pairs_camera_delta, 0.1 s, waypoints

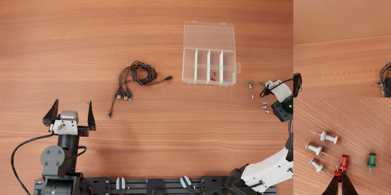R 468 54 888, 0 31 95, 87 -46 15, 5. L -216 21 737, 2 -93 38, 99 6 11, 93. Camera 881, -1 -30 -96

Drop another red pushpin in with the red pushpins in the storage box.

R: position x=+13 y=-31 z=-40 rotation rx=-0.6 ry=+0.0 rz=+0.0 grip=-5 | L: position x=+0 y=+0 z=+0
